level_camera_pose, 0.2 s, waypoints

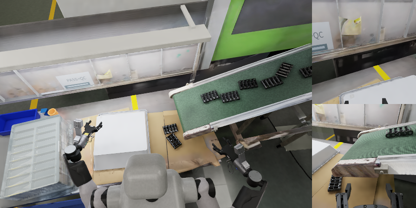R 367 1051 394, -45 27 85, 88 0 47, 70. L -419 1071 541, 20 38 90, 98 -3 -20, 70. Camera 1334, -1 84 54, 100 1 0
R592763348455527585588500547070 L395768385520538590598497480070

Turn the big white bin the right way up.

L390770388520545587598497479070
